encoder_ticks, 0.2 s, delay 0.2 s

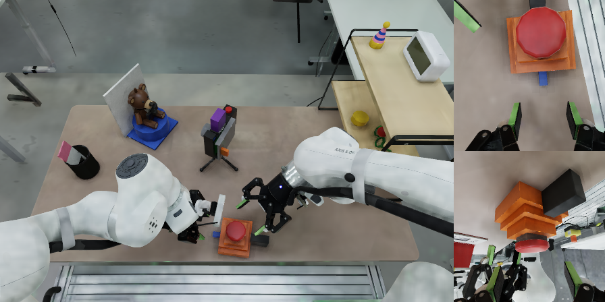R joints 65 -21 -34 -152 50 125 57, 253 -67 118, -40 65 -65, -85 -53 -1, 81. L joints -31 -22 -17 -157 -38 144 82, 252 58 68, -6 -36 -93, -99 17 0, 62. Camera -2 3 879, 53 -2 -85, 0 -100 2
2786,1815,1662,314,2612,3465,2702,81,1692,1797,1858,263,1612,3686,2983,62

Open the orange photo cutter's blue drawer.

2784,1797,1660,290,2640,3489,2696,82,1689,1817,1831,275,1618,3706,2945,62
